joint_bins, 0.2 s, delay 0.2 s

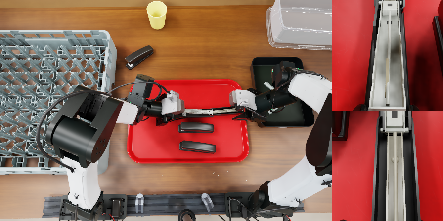R joints -12 110 62 -52 -34 -104, 291 -210 43, -5 59 -80, 100 -1 -7, 44. L joints -22 122 48 19 55 51, 300 -31 16, -1 -89 -46, -100 1 1, 29. Camera 64 30 785, 31 0 -95, -2 -100 0

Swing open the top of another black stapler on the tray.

129 118 129 126 131 163 119 128 128 128 128 128 128 0
